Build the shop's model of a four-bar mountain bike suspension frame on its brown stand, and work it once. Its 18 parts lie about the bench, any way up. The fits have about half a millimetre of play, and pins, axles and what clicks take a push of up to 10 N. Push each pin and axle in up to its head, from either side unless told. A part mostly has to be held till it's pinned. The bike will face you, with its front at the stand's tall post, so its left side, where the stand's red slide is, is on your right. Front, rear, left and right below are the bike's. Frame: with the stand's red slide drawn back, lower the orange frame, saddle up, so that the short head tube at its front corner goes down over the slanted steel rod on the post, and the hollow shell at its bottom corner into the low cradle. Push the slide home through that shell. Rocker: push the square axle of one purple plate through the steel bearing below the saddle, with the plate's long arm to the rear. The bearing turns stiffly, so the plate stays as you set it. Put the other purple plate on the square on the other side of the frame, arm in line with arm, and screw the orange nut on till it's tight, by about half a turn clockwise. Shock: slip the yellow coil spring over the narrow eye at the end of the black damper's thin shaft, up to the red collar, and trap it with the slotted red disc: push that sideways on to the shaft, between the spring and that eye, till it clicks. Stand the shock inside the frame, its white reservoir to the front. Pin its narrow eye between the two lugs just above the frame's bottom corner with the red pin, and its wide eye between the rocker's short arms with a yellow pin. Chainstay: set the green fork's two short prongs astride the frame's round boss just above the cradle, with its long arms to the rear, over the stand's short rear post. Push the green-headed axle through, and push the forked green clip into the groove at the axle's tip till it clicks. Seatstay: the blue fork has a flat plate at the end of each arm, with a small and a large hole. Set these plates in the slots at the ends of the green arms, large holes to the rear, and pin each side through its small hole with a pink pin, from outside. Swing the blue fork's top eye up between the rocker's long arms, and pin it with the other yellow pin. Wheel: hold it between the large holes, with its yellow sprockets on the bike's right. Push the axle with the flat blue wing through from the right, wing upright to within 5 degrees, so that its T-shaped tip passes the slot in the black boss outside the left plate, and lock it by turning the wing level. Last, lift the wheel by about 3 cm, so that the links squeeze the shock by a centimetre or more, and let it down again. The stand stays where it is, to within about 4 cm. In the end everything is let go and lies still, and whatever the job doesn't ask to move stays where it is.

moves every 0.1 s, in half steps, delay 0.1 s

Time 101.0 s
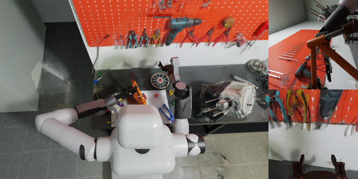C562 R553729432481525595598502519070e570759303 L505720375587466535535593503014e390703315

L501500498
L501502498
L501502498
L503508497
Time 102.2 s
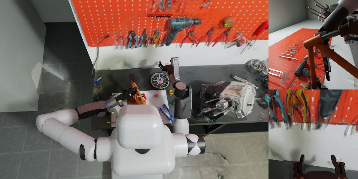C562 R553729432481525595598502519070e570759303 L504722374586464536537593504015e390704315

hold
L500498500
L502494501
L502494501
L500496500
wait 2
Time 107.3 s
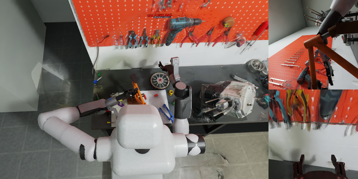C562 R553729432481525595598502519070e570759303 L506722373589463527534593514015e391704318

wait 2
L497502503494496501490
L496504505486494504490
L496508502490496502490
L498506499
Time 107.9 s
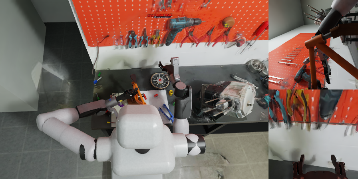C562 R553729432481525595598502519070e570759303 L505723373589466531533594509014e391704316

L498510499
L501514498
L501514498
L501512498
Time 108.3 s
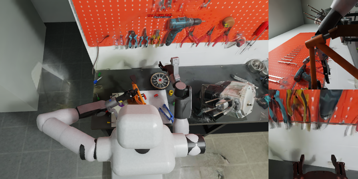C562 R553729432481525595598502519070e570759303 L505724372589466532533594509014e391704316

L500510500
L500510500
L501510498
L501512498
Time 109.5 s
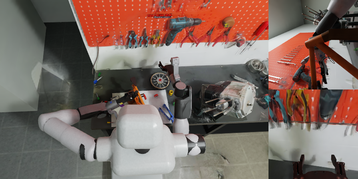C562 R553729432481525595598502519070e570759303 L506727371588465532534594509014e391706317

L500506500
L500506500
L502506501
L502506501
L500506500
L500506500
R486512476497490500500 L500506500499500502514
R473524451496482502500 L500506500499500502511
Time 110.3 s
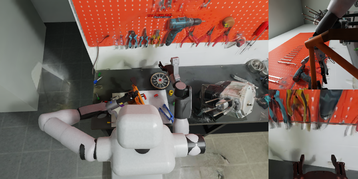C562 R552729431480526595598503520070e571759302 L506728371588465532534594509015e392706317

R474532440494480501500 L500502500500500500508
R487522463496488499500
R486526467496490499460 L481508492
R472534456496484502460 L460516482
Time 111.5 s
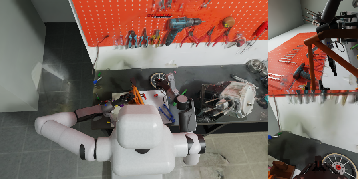C562 R537747406450531581586509550000e581758280 L498731368588466532533594509023e389705313

R468554450493482505500e525486461
R483536470494490501500e521490478
R483540470494490501500
R472546461496484505500
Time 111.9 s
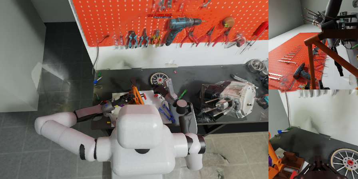C562 R531755398440531574580513559000e584756273 L498731368588466532533594509023e389705313

R472556459495484506500
R485540472495490503500
R487534479496492502500
R485530480497490503500
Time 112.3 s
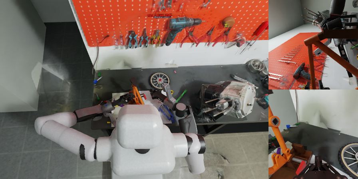C562 R526763392433530568574517565000e586755269 L498731368588466532533594509023e389705313

R487532481497492503500
R490526487499494502500
R490522487
R493518489497496500500
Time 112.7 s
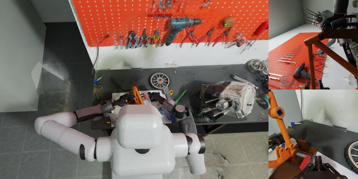C562 R524767390430530565571519568000e586754268 L498731368588466532533594509023e389705313

R495516491
R496514492499496502500
R494514492
R494516492500496500500
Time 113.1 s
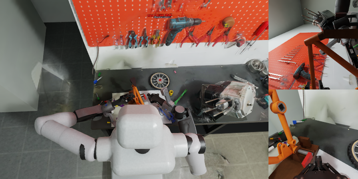C562 R523770388428530563569520570000e587754268 L498731368588466532533594509023e389705313

R495510493
R500506497
hold
hold
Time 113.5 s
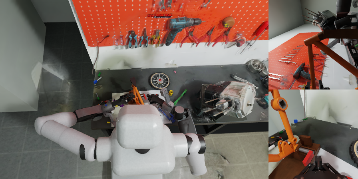C562 R522771387427530562568520571000e587754267 L498731368588466532533594509023e389705313

R494502495
R489500494
R488498493
R487498494
R487500494
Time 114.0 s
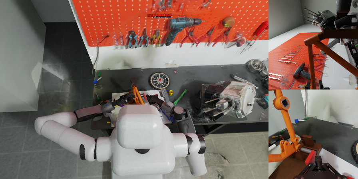C562 R520771386427530561568519571000e586754267 L498731368588466532533594509023e389705313

R488500495
R488500495
R484500494
R487498494
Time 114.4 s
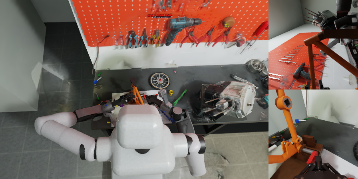C562 R519771386427530562568519571000e586754266 L498731368588466532533594509023e389705313

R485498493
R482498493
R485500493
R487500494
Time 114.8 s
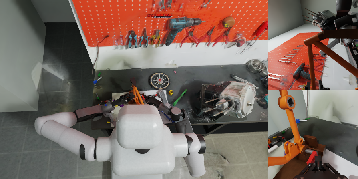C562 R516771385427530562568519571000e585754266 L498731368588466532533594509023e389705313

R484500494
R487498494
R487498494
R484498494
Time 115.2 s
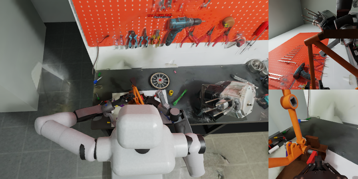C562 R514771384427530562568519571000e584754265 L498731368588466532533594509023e389705313

R485498493
R485498493
R484498494
R487498494
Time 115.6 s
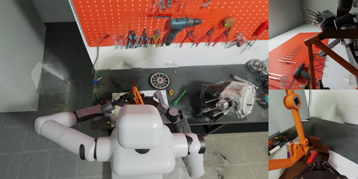C562 R512771383427530562568519571000e583755265 L498731368588466532533594509023e389705313

R491498495
R491498495
R490498497
R490498497
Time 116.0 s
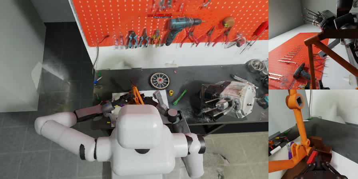C562 R511771383427530562568519571000e582755265 L498731368588466532533594509023e389705313

R494498498
R497498497
R497498497
R497498497
R496498499
R496498499
R497500497
R497500497
R497498497
R496498499
R496500499
R497500497
R497500497
R496500499
R496500499
R497498497
R497498497
R496500499
R496500499
R496498499
R497498497
R497500497
R496500499
R496500499
R496498499
R523494491 L493512502503502515500
R551488485 L487524503507506532500
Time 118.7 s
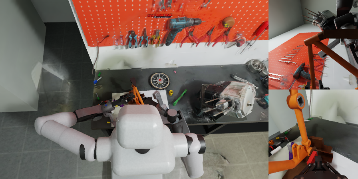C562 R511770382427529561567520571000e583754264 L498733367590470531529595509023e388704312

R543494492 L481524507509506536500
R517500498 L481524510509506536500
L482524509509506536500
L482524509509506536500
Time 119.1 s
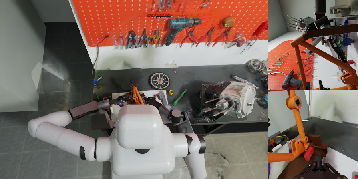C562 R517770381427530561568520571000e585753262 L495740368597494524502599514023e385698308

L482524506508506535500
L482522506508506535500
L484522507509506536500
L482522509510508535500
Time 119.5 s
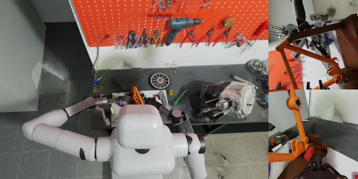C562 R517770381427530561568520571000e585753262 L491746369596520520477595519023e384693305

L482520509510508535500
L484522510509506536500
L485520509509506533500
L485520509509508533500
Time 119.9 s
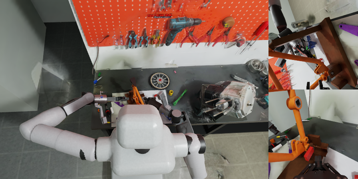C562 R517770381427530561568520571000e585753262 L488752370590541517456587525024e383691304

L485522509509508536500
L486522507510508535500e502500510
L488522505510508535500e505500512
L489524504508508535500
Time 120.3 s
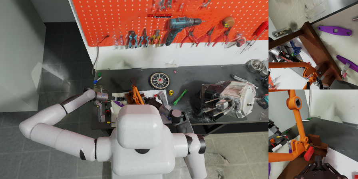C562 R517770381427530561568520571000e585753262 L483759371575565516434568533024e384689306

L489522504508510535500
L489520507508508535500
L488522505508508535500
L489524504508510535500
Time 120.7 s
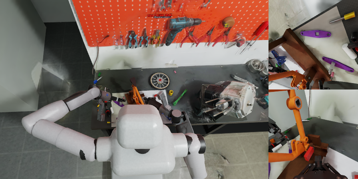C562 R517770381427530561568520571000e585753262 L480764372558580515422549539024e386687311

L487526503508510535500
L487524503508510535500
L489522504507508532500
L493518502507506526500e522500533
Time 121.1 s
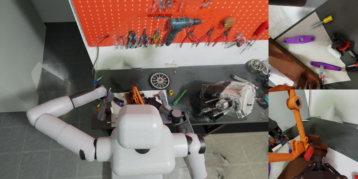C562 R517770381427530561568520571000e585753262 L476770373534592517414523546024e390685319

L494516501503506521500e518504528
L501508498501504511500
L500506503502502510500
L495510506504504514500
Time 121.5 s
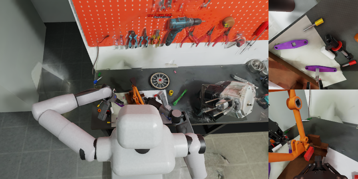C562 R517770381427530561568520571000e585753262 L475772373523595519413512549024e393685324

L495512503503504515500
L495512503503504515500
L495508503504504514500
L497502503502500507500
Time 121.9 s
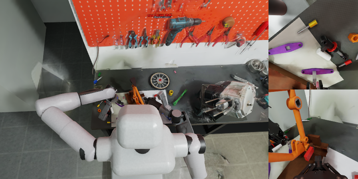C562 R517770381427530561568520571000e585753262 L473775373513597520414501551024e396684327

hold
hold
hold
L505516507
L507530511
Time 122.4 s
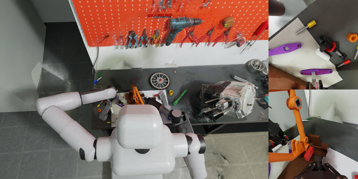C562 R517770381427530561568520571000e585753262 L473776374513597521414500551024e397684329

L506534508500502500500
L505528507
L503520503
L502516501
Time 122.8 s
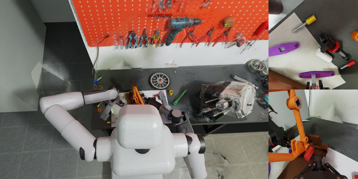C562 R517770381427530561568520571000e585753262 L474781376513597521414500552024e399686331

L503514503
L503516503
L503516503
L502514501
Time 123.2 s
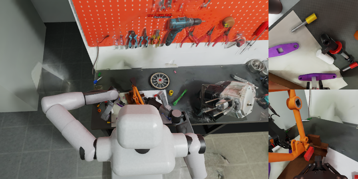C562 R517770381427530561568520571000e585753262 L475784376513597521414500552024e400688332

L502510501498500499488
L502506501498500499488
L499504502500500500480
L500502500500500500486
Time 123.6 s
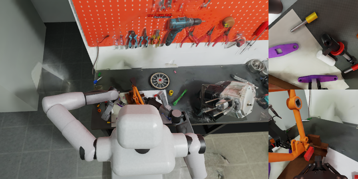C562 R517770381427530561568520571000e585753262 L475785376513597521414501552013e400688332

L500502500500500500489
L500502500500500500489
L500502500500500500489
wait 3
R493484518494504516500 L502472501
R485468534492508532500 L500440503503500497490
R486462545491512536500 L511434527514508486490
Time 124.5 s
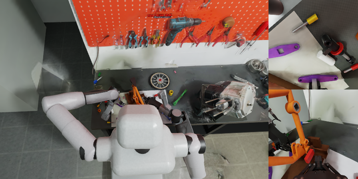C562 R515766384425523562567530568000e582754264 L475780376514597521414502552012e399688330

R489462545489512535500 L518448544520514475490
R491464545486510535500 L518458544520514473490
R491466545486510535500 L517460542521514471490
R493468546485510534500 L517460542521514471490
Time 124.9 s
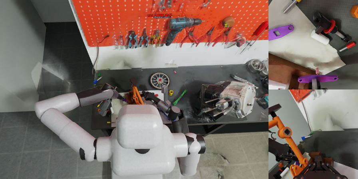C562 R513760391425512566561550561000e573758268 L479771384533589531421507561012e394687325

R493470546485508534500e472510534 L514462543520514473490
R494472545485508534534e482508534 L514462546520514473490
R492478540482504532534 L513462547520512473490e490520481
R490478541480504533526 L513462547520512473490e493520486
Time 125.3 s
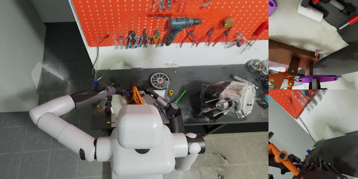C562 R512754400427501569547574549027e566760274 L484762394557572540433512573012e390689319

R494474545480506533507 L514462546520514473490
R492478540479502535500e486504535 L513464547522514474490
R492478540480502533500e499504536 L513464547520512473490
R489488538478500526500 L516464544520514473490
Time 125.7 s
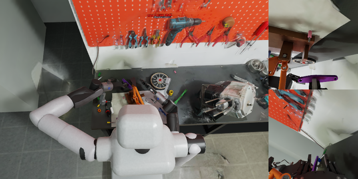C562 R512749408430494571530588537034e560761280 L488754402573554542443513581012e390692319

R486484535477498531500 L516464547522514474490
R486480535479498532500e481500536 L516464547522514474490
R486482535477496531500e492500535 L517464545520516473490
R482486532476494526500 L517466548520514473490
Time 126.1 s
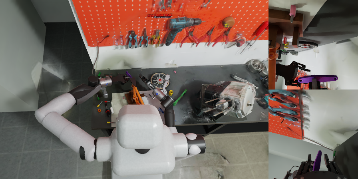C562 R509746416431490572505598519034e555761288 L492745412588528538458510590012e395697324

R481484529478494526500 L516468547519512474490
R486484520488496518500e508500522 L510482529511508486490
R490490515489496514500e526502519 L508484525510506488490
R485498511488494511500 L508478525513508485490
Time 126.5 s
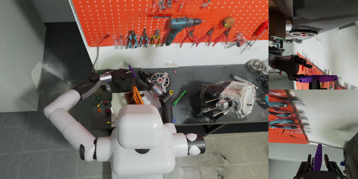C562 R507743420430488571489599506034e553760293 L495740419594511533466505594012e401702331

R487494513490496512500 L510482526510506488490
R488492511491496511500e520500517 L508486522506504489490
R491494508494498508500e537502512 L504488514505504491490
R491500505495496503500 L502494507
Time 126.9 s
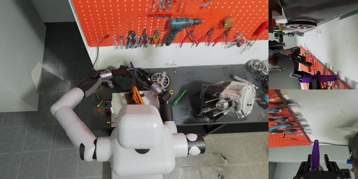C562 R506742422430487570481598500034e556760296 L496737422596502529471502596012e406705335

R488496505491494508500 L500498503
R488492508491494511500
R487490510491494511500e533498520
R487492510491494511500e545498521 L500496503
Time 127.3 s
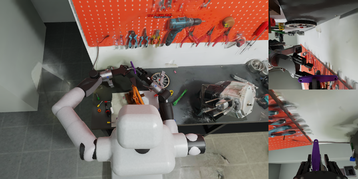C562 R504740424429485569472596492034e558760298 L496737423596501529471502596012e407706335

R490502502496496502500 L500496503
R494502501
Re513498503
Re513498503
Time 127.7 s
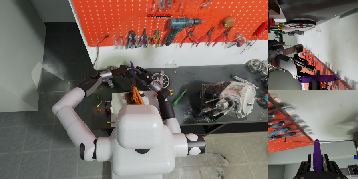C562 R503740425428486568471595490034e563760300 L496737423596501530470502596012e407706335

hold
hold
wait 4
R489496514
R479494522
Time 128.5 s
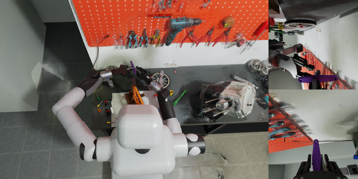C562 R502740425428486568472595490034e564759301 L496737423596501529470502596012e407706335

R477494522501500498500
R478494518e520492527
R484496513e529492521
R488502508
